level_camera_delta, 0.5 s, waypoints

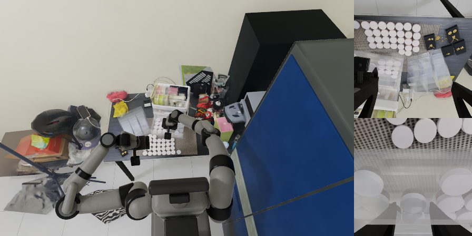R -62 1155 664, 4 98 22, -99 0 15, 39. L -225 938 432, -3 95 31, -100 0 -9, 89. Camera 1255, -1 84 54, 100 2 0

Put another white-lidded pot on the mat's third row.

R499507499501500500484
